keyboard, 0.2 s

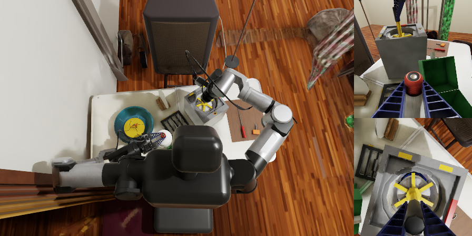R 153 1105 489, -25 95 21, 61 -2 79, 22. L -85 1139 271, 84 20 51, 52 3 -86, 26. Camera 1403, -1 95 31, 100 1 0

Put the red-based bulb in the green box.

R> d1 e8 x22 L> d12 r9 s12 k1 e7 x26
